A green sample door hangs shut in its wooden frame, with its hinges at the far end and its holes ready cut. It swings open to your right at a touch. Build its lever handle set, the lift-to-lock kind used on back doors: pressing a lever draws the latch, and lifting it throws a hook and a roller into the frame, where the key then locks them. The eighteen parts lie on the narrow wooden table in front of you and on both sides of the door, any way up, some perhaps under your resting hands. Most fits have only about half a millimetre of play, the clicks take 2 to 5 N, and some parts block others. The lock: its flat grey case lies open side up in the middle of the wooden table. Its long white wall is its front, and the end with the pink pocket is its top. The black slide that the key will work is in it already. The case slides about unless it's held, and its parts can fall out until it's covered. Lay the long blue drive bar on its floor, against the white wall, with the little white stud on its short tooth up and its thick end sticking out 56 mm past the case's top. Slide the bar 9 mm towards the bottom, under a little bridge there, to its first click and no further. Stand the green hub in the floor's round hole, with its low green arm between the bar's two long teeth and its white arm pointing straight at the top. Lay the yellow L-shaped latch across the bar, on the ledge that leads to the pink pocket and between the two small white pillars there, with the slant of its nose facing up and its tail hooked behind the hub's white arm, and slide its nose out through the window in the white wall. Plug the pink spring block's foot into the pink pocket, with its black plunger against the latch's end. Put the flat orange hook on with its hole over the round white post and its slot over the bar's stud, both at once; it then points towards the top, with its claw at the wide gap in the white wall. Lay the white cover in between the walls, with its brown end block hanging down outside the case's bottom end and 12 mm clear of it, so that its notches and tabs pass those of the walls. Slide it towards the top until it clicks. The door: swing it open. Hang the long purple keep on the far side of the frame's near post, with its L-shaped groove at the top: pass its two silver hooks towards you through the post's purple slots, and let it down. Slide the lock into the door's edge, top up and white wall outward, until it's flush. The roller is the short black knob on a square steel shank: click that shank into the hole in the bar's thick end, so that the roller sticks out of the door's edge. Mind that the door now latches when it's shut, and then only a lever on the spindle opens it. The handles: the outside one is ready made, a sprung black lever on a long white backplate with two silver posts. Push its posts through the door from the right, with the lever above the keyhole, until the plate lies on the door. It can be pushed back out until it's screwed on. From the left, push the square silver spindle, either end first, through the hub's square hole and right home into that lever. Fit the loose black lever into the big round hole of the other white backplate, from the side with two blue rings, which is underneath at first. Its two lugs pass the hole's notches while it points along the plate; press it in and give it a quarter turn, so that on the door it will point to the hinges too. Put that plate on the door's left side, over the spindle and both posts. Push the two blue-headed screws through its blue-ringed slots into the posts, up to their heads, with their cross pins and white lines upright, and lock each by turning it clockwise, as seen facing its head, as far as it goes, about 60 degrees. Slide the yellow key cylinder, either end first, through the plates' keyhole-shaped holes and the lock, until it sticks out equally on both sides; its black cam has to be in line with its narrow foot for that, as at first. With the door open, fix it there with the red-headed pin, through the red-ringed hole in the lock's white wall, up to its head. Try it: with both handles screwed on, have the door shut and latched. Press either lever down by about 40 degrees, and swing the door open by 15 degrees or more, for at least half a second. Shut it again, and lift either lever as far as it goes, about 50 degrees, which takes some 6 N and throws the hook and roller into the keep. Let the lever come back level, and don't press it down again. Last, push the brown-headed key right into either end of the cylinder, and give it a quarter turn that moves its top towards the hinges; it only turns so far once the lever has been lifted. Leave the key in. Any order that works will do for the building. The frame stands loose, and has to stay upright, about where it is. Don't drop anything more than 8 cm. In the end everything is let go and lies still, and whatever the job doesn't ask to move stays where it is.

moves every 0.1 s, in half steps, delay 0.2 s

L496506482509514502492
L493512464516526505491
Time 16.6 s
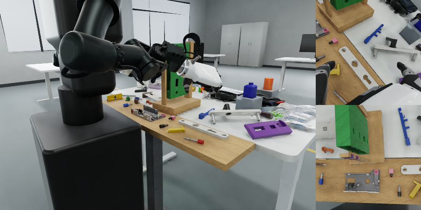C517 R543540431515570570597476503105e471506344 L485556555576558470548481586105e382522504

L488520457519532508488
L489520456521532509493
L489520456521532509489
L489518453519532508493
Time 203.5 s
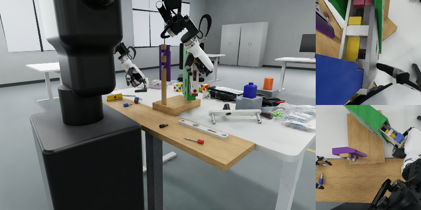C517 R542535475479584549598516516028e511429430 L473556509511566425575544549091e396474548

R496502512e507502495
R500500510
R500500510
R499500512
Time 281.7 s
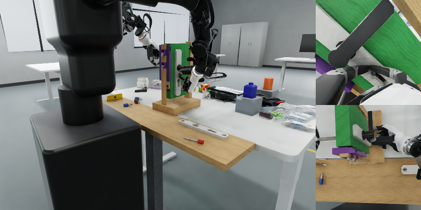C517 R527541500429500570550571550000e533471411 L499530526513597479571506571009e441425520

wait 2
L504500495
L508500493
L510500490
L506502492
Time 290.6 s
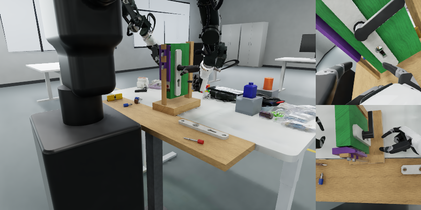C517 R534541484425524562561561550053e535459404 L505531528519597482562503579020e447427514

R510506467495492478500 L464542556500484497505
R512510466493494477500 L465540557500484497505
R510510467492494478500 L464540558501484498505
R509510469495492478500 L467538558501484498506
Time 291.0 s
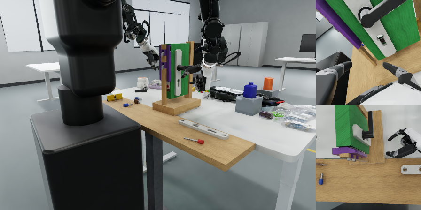C517 R535542478427539556567553551054e535454402 L498538539523596485553501585023e447432520

R512512469495492478500 L465540557500482497505
R510516467493494479500 L465538557501482496500
R510516467493494477500 L464540558501484498506
R509518466493492477500 L466538560502484497506
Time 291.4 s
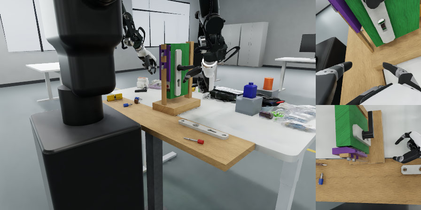C517 R536545471431553549572545553054e535451401 L492545551527596489543499590025e446439526

R508518468493492479500 L464538558502482497500e517534498
R508520468493492479500 L468538556504486498505
R508522468493492477500 L467540555501486498505
R506522469493492477500 L465538557501484498500
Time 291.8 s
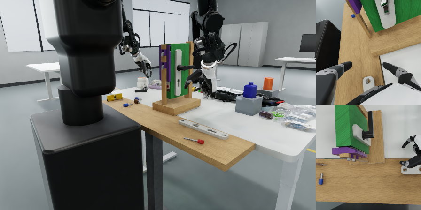C517 R538550465438566543575536555054e535449401 L486552562531595493532497595028e448445528

R504524470493492479500 L464538558500484497505
R505528468493492479500 L464540558501484496505
R504530465492492478500 L461540559502482497500
R502534466490492480500 L464540556501482498500e495546509
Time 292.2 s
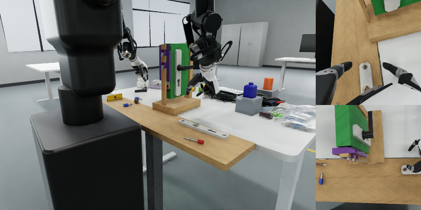C517 R539554459447577536577525558054e534449402 L480559574534594497522495598030e445453532

R502538466492490481500 L467538555500484497500e498546506
R502540466493490479500 L467538555502486497500
R502544466492492478500 L464538556502486497500
R499548466490492480500 L464540556501484498500
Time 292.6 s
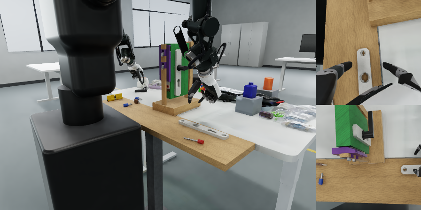C517 R540561453458586529577516562054e534453405 L474566585536593502510494599030e443462535

R498548468491492483500 L468536551501484498500
R500532477494494488500 L477526533501490498500
R504528475497500490500e512536436 L479522527500492497500
R511528470496502489500 L482520526498492499500e499530494
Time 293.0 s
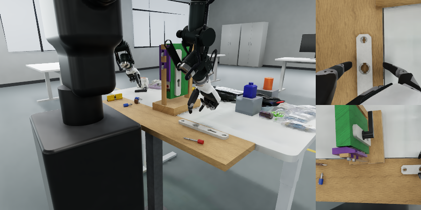C517 R540569448469592522574509567054e535459406 L468573596538592507500492600030e440471537

R514532460493504492500 L482518526500492500500e501530493
R509524472495500493500 L490514520503496500500
R506518482496498492500 L488514516
R505514484497500495500e499520472 L486514512500496500500
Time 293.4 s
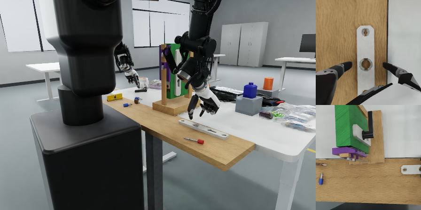C517 R541574445474595520573505568054e536466397 L465576601539592509495492600030e439477537

R505514481498502496500 L489510511
R508512481 L490510510500496500500
R506512487498500496500 L491508508500496500500
R506510489497498495500 L491510508500496500500
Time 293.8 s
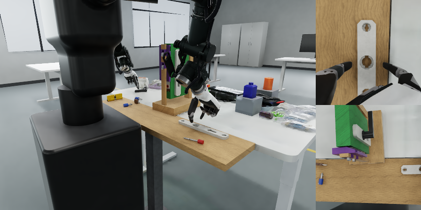C517 R541576443478596519573503568054e536469393 L464577604539591510493492599030e438480537

R504510488e498514473 L491508508
R503504492e499510476 L492506504
R505506481 L494504501e507504495
R504504488 L497504500e508504493
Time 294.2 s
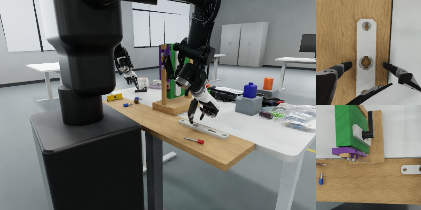C517 R541577443479596518572502570054e536471391 L463578605539591511491492599030e437482537

R503502492
R505500494
R504500495 L497502498
hold
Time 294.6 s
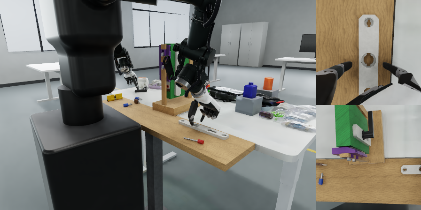C517 R541578442479596517572503569054e536472390 L463579605539591511491492599030e438482536

hold
hold
hold
hold
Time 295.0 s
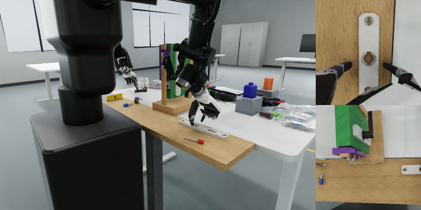C517 R541578441480596517572503569054e536472390 L462579605539592511491492599030e438483536

L503504500500498500500
L504510501
L503516500
L501518498
L501518498
L501518498
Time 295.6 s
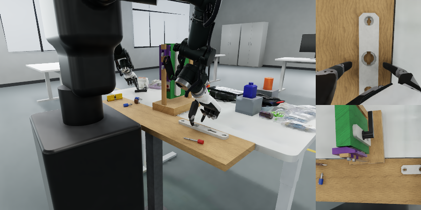C517 R541578441480596517572503569054e536472390 L463580606539591512490491599030e437485535

L497514498
L498512496
L500512497
L500510497
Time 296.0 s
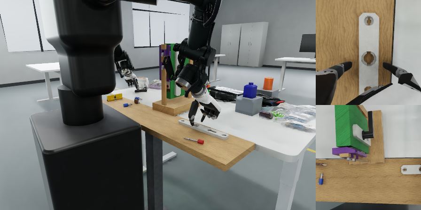C517 R541578441480596517572503569054e536472390 L464583606539591512490491599030e437488534

L497506498
L497504498
L497504498
L497504498
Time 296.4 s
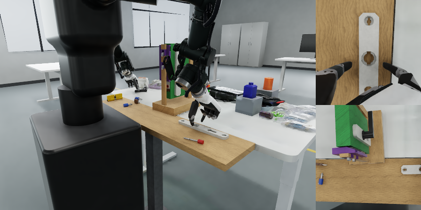C517 R541578441480596517572503569054e536472390 L464584606539591512490491599030e436489534

L497504498
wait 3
L500500500498500499467
L500500500498500499467
L500498503500500500490
L502500501500500500492
L500500500500500500492
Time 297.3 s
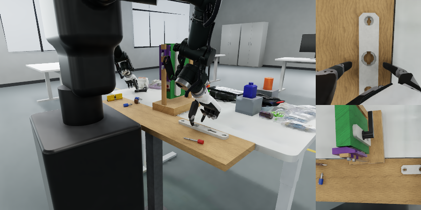C517 R541578441480596517572503569054e536472390 L463584606539591511490492599013e436489534

L500500500500500500492
hold
hold
hold
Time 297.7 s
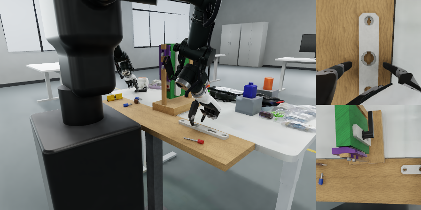C517 R541578441480596517572503569054e536472390 L463584606539591511490492599013e436488534

hold
L496474499500504500492
L491450495500506500492
L478454493500518500492
L466478486500530500492
L450496483499534502492
L451500482499534502492
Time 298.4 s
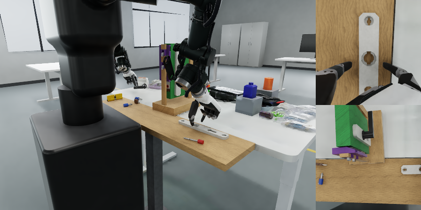C517 R541578441480596517572503569054e536472390 L460577603540591506503492600013e435479538

L451500482500532500492
L448504479500532503492
L448504479500534503492
L449502480499534502492
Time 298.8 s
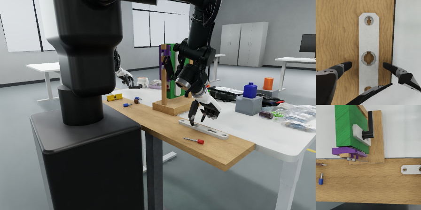C517 R541578441480596517572503569054e536472390 L452577600541591497525492597013e429478542

L448502482500534503492
L450502483502534501492
L452504483502530501492e431504517
L459502488500524500492
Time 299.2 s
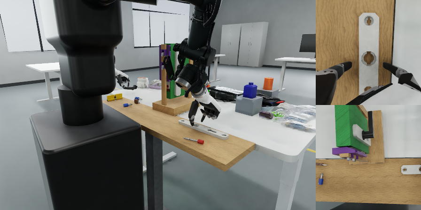C517 R541578441480596517572503569054e536472390 L443577596538592486549493587013e421479545

L470498496501518498492
L481500498500510500492
L490508500
L495514496500504500492
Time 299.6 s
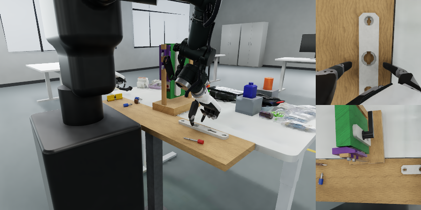C517 R541578441480596517572503569054e536472390 L436577593534592480563493577013e409480547

L494516495e471516498
L492514497500504500492e471514498
L492510501501502498492
L492514497500504500492
